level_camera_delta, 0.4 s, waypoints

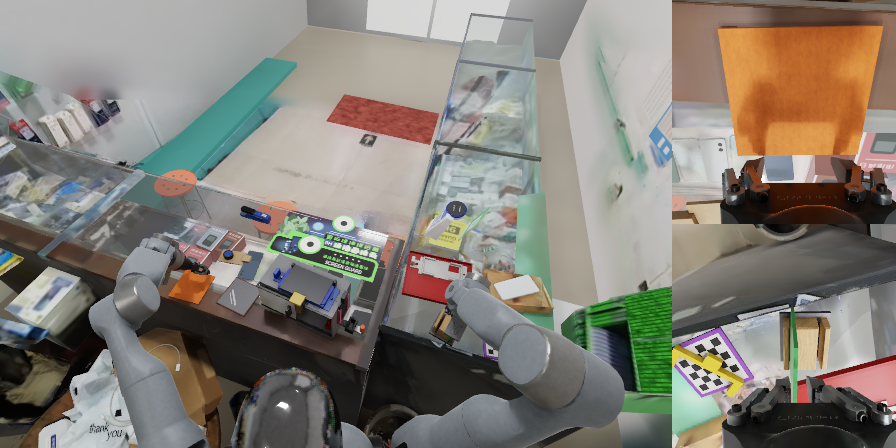R 379 992 515, 22 92 32, -82 0 57, 17. L -513 1143 788, 11 91 39, -96 -1 28, 70. Camera 1154, 0 74 67, 100 -1 0

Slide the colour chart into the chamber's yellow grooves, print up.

R500500500500500500501 L490502455499500500501
